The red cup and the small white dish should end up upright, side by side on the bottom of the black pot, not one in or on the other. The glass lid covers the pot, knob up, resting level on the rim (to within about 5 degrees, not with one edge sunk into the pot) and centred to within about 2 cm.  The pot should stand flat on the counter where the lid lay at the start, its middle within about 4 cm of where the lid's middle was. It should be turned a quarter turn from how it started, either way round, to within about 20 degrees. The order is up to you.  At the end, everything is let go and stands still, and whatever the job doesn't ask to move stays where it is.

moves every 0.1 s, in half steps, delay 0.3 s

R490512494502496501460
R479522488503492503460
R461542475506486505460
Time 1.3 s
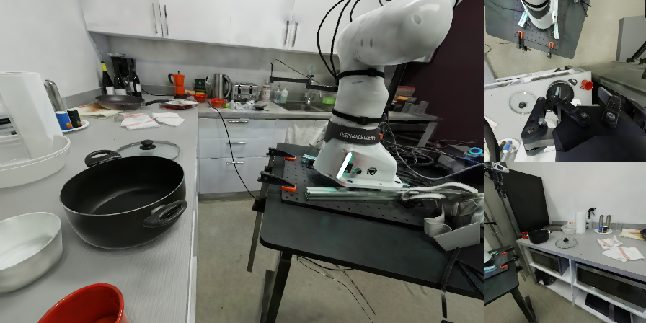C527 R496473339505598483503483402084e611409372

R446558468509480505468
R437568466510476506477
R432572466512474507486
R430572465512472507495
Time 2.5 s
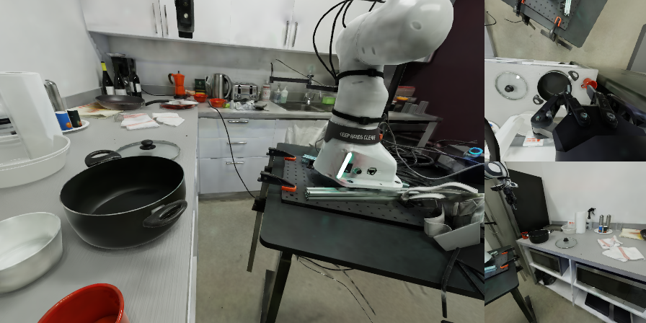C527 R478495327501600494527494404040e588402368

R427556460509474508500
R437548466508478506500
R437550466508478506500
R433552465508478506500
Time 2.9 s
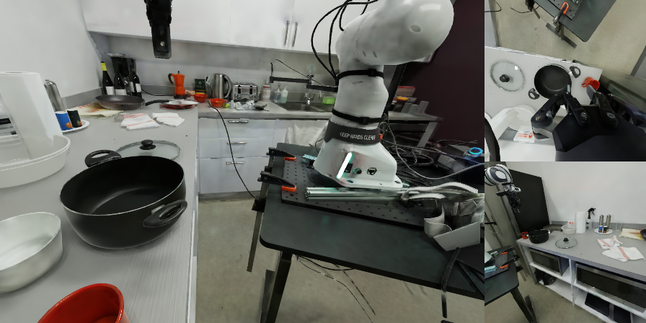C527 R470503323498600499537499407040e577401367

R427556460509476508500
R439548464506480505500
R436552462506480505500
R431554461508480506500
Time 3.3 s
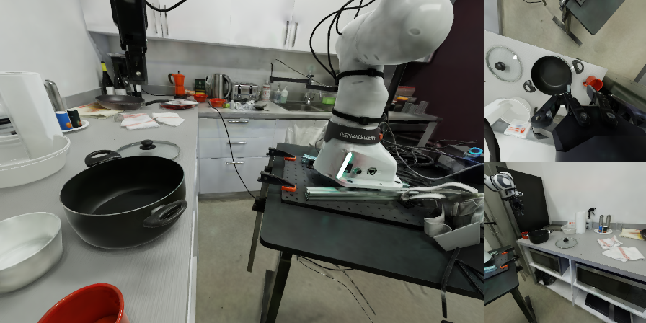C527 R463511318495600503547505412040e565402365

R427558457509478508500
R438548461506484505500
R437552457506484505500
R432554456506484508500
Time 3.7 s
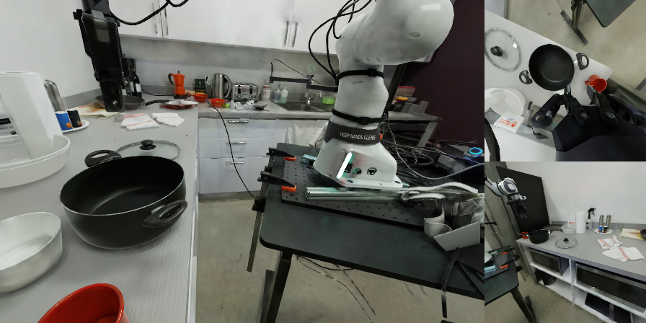C527 R455519314493600506557510418040e553404364

R426558451508482509500
R438550459506486508500
R435554459508484506500
R430556459506482508500
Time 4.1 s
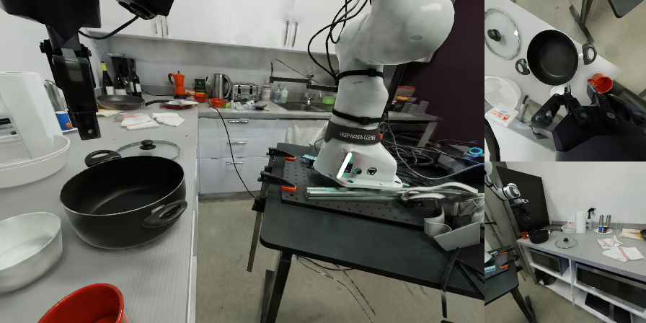C527 R448527309490599510564514425040e542408362

R424560457508480509500
R434550463506486508500
R436558465505486507500
R436562465505488507500
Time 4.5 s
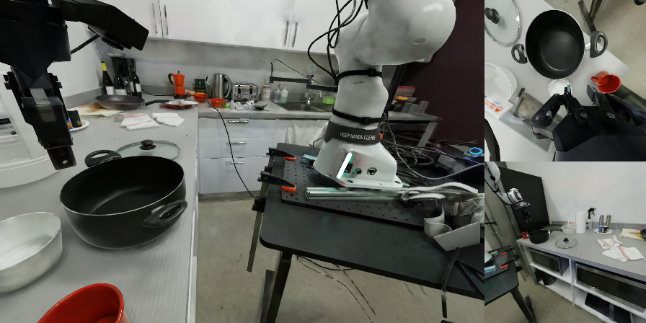C527 R440535304486598513571519432040e532414359

R431570464506486508500
R443556468505490507500
R451560472503492505500
R457556477501496506500
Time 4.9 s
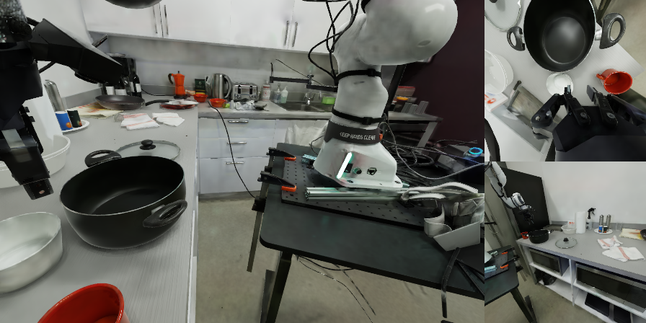C527 R433544300483598514576522439040e523421356

R459552481501498506500
R463548485501498506500
R468540486
R472530487501500506500
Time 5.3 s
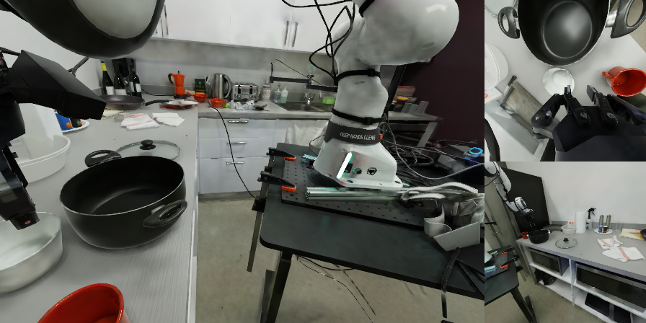C527 R428553296482597515578524442040e517428353

R476524488501500506500
R478520489501502506500
R479518490501502506500
R478518492501502506500
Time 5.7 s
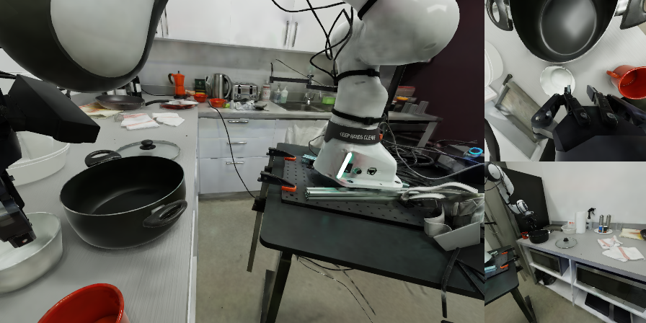C527 R426559295482597515579524443040e513433351

R480518493501500506500
R480516493499500507500
R483510496499500507500
R485504496
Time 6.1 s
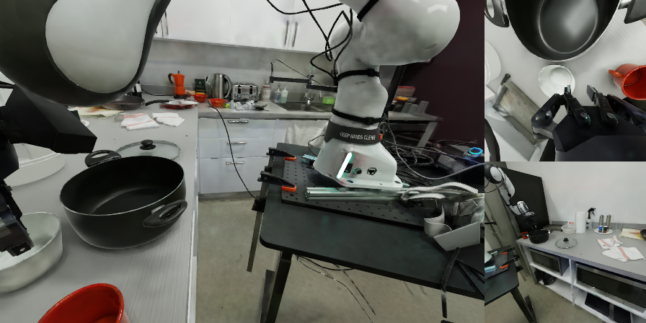C527 R425562294482597516579524443040e512436350

R487500497
R487498497
R487498497
R490498497
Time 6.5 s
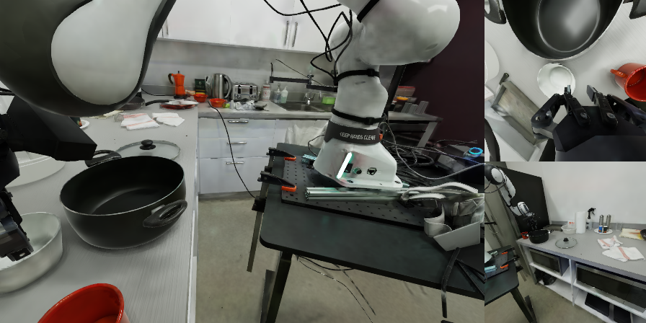C527 R424564294481597515579524444040e511437349

R494500498
hold
hold
hold
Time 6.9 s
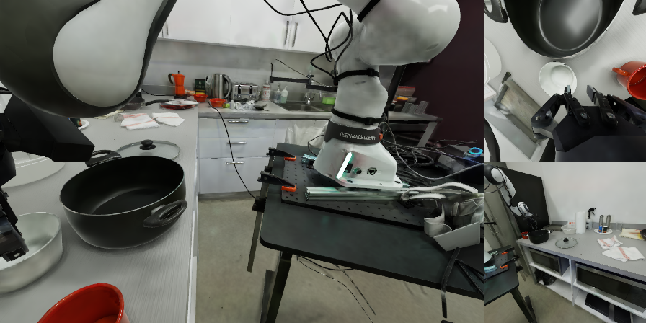C527 R423564294479597515578526443040e511437349

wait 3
R496516499
R493530499
R489548501
R486556501
R486554501
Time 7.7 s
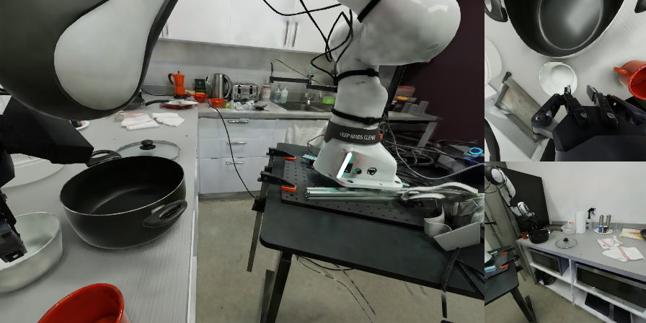C527 R423564293479596515578526443040e511438348

R487544500
R487534500
R490526499
R490520499
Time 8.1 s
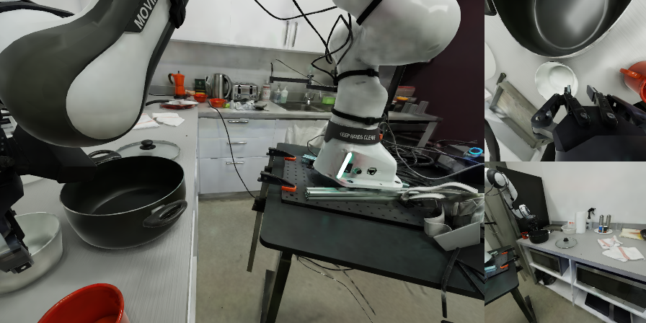C527 R421572294479597515578526443040e508442347

R492518501
R494516501
R494514501
R496510499
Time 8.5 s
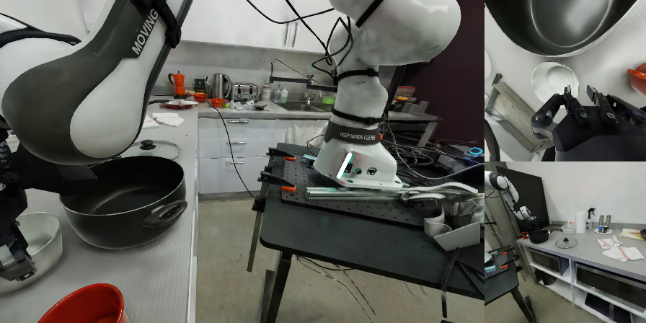C527 R420576295479597515578526443040e506446347

R496508499
R497506500
R497506500
R497504500
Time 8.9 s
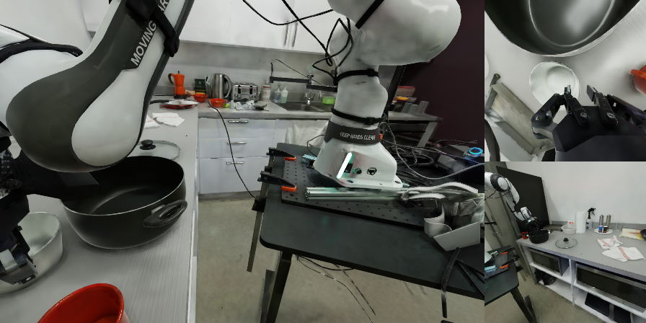C527 R420578295479597515578526443040e506447346

R497504500500502500460
R500502500500502500460
R500500500500502500463
R500500500500500500472
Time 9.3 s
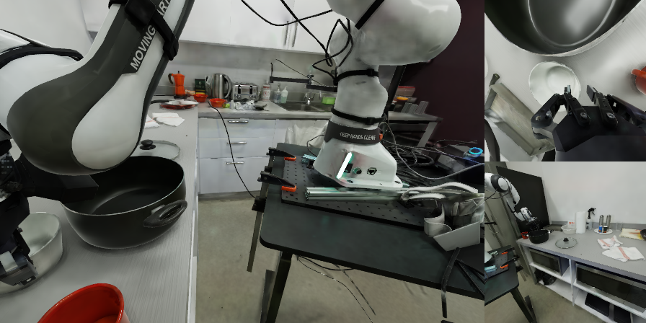C527 R419579295479597515578526443039e505448346

R500500500500500500481
R500500500500500500490
R500500500501500498493
R500500500501500498493
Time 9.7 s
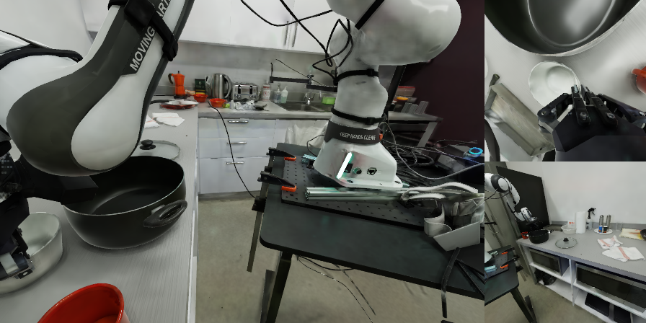C527 R419579295479597515578526443009e505448346

R500500500501500498493
hold
hold
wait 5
R503500503
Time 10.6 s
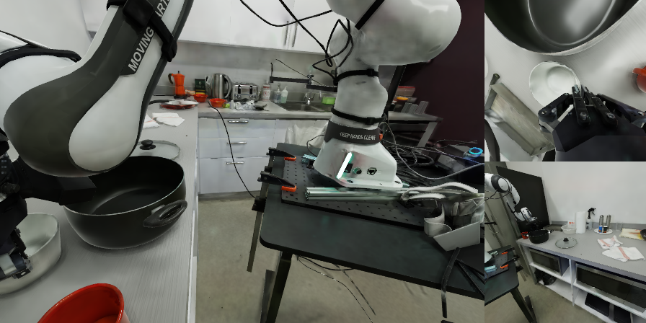C527 R419579294479597515578526443007e505448346

R503500503
hold
hold
hold
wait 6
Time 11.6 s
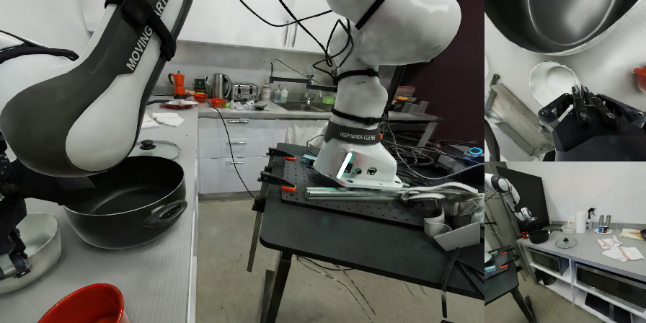C527 R419579295479597516578526443007e505448346

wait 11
R502486501
R502474501
R499436502
R496398499
R488358498
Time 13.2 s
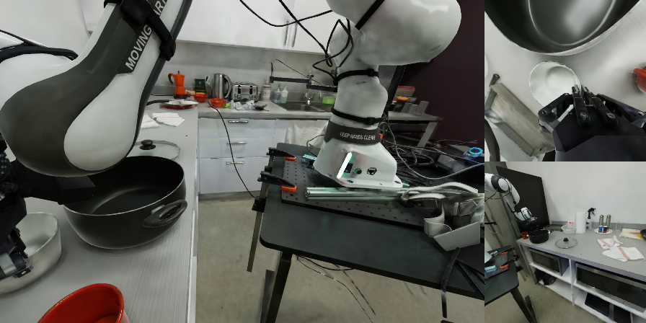C527 R419579295480597516578526443007e505448346

R486330498
R489320504
R494324508501502506493
R511356527501508506493
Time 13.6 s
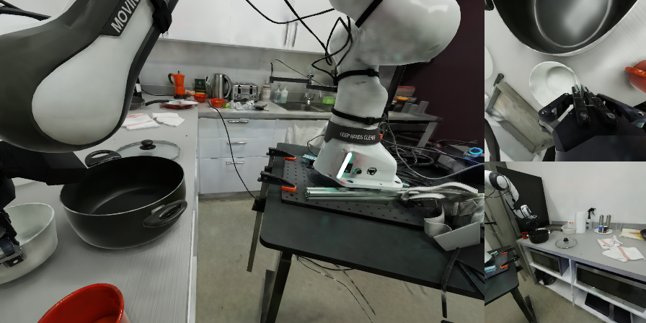C527 R419570294482597516578524443007e507444348

R526386547501514506493
R543430567501522506493
R554458579501526506493
R555474580501530506493
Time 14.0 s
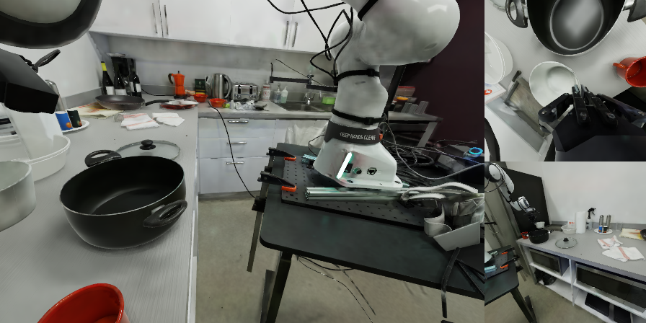C527 R418549296482597516577524441007e514433351

R557480579498532509493
R552480575497534510493
R551478574497534513493
R549476575497534513493
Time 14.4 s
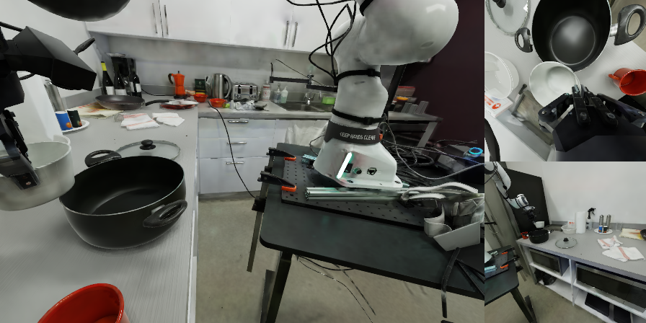C527 R426546307486597520571524434007e519425355

R551474574497532513493
R548474571497532513493
R530472548497524513493
R523472540497522513493
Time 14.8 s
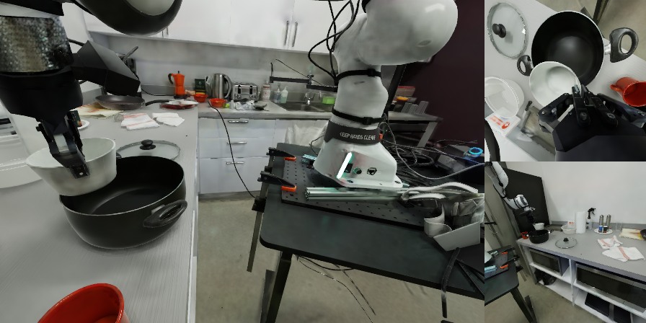C527 R436548319490597522561524425007e525419359

R517472533496520515493
R514474530494520513493
R511474527495518512493
R506472524497516513493
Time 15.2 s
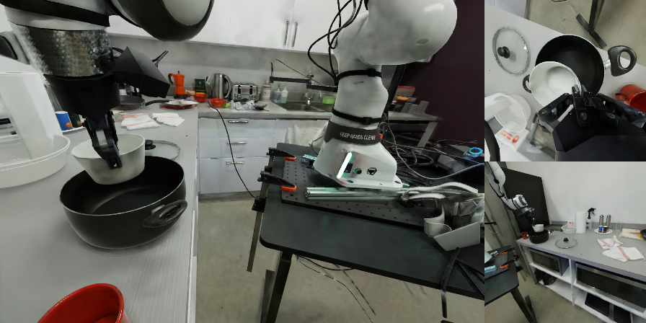C527 R443549328492597524553525419007e530415361

R499470517497514513493
R495470512497512513493
R492472509497512513493
R491472508497510513493
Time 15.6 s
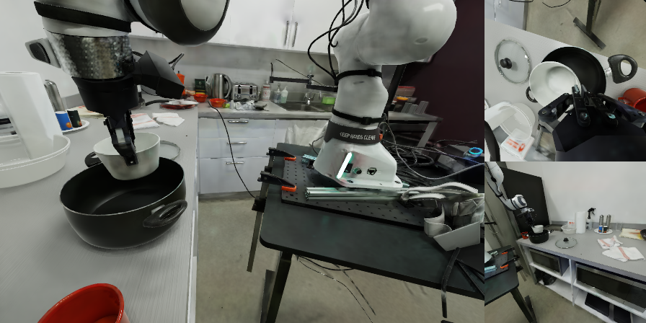C527 R448550333494597525547525415007e532413363

R489472507497510513493
R488472505496510515493
R484472500496508515493
R481470497497506513493
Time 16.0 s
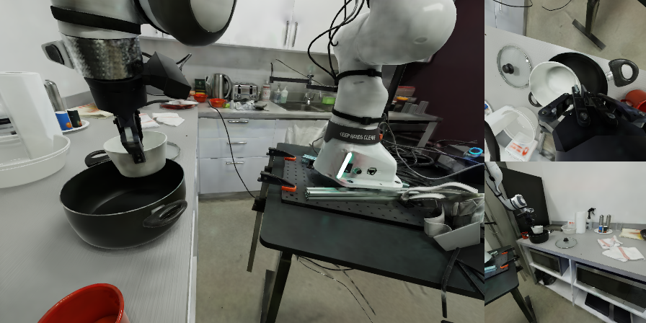C527 R450550336495597525544525414007e534412363

R478470495497506513493
R477470494497506513493
R477470494497506513493
R477472494497504513493
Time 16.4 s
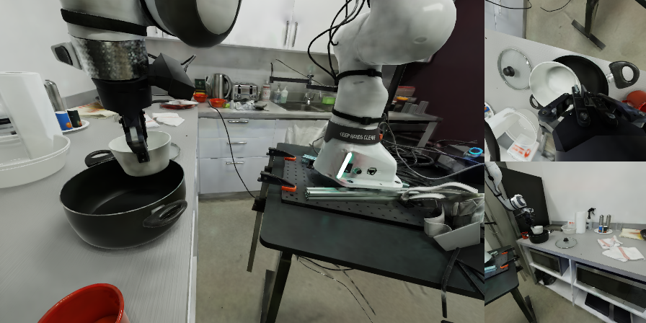C527 R451550337495597525542525413007e535411364

R481474495497504510493
R487482497499502507493
R493492499
hold
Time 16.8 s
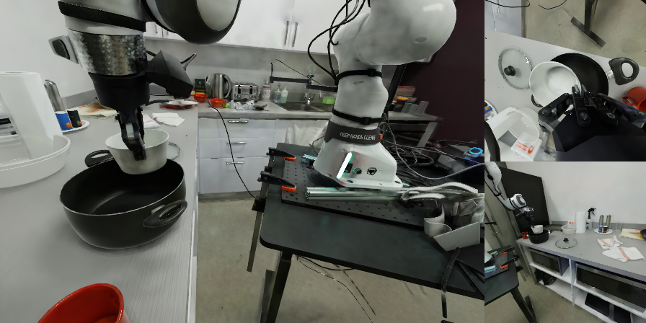C527 R450548337492597524540525412007e536411364

R499504502
R499504502
R497504500
R497502500
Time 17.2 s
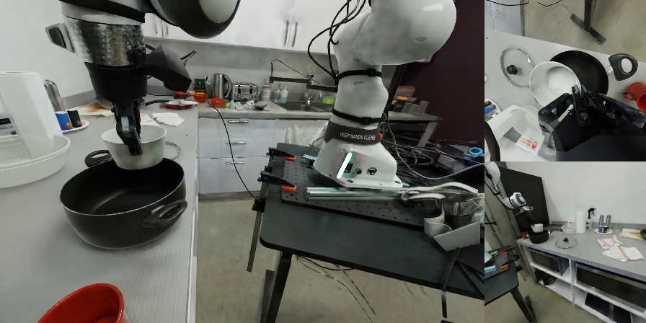C527 R449546336490597523538525411007e537410364

R497502497
R497502497
R497502497
R497502497
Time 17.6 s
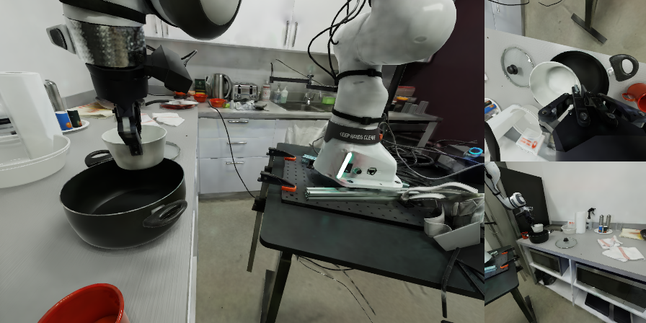C527 R449546337490597524539526411007e537410364

R497502497
R497502497
R498502499
R497518500
R496532502
R495560503
R495584506
R495578503
R496584502
R493582499
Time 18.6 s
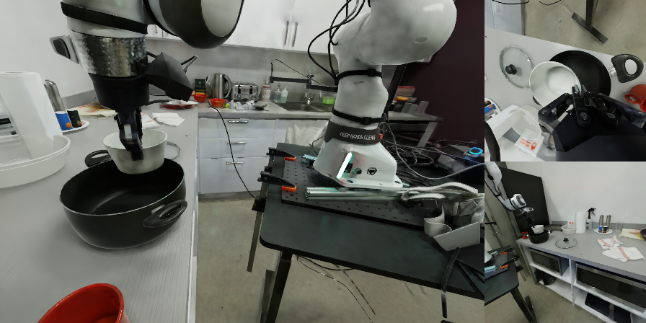C527 R449550337489596524539526412007e535412364

R491570498
R491566498
R492558501
R492550501
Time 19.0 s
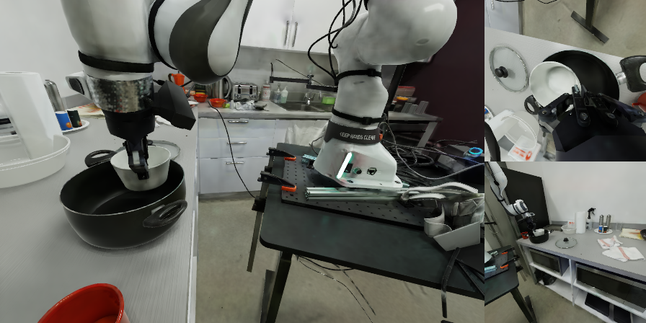C527 R449562338490597524539526412007e527417362

R492542501
R492532501
R493526499
R493522499
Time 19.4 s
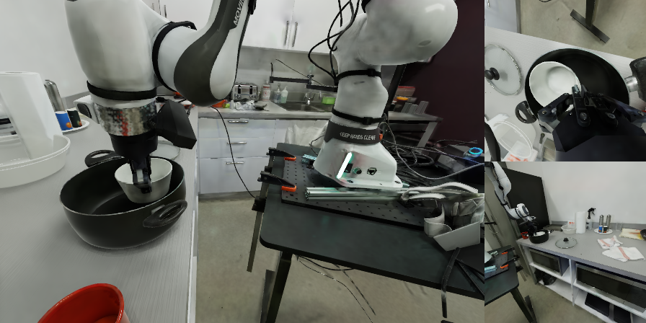C527 R449571338490597524539526412007e522421361

R494520501
R494520501
R494518501
R494516501
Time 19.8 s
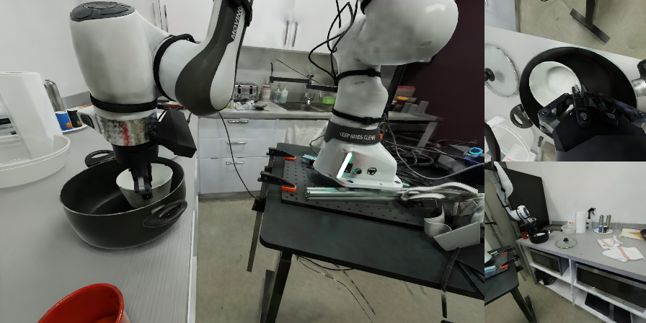C527 R449575339490597524539526412007e519423360

R494514501
R496510499
R496506499
R496504499
